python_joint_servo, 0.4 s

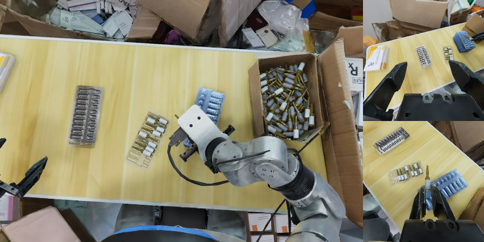R joints -33 -31 30 -34 85 76 -45, 237 -18 107, 46 45 -77, 72 -70 2, 9. L joints 35 44 73 -44 -42 64 -60, 166 281 207, 75 -32 -58, -37 -93 4, 82. Camera 113 -3 753, 22 1 -98, 4 -100 0
right.servo_j([-0.580, -0.547, 0.517, -0.600, 1.476, 1.318, -0.781])
right.gripper.move(0.009)
left.servo_j([0.610, 0.775, 1.277, -0.767, -0.739, 1.114, -1.048])
left.gripper.move(0.082)

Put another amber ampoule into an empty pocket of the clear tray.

right.servo_j([-0.689, -0.336, 0.944, -0.459, 1.149, 1.276, -0.538])
right.gripper.move(0.002)
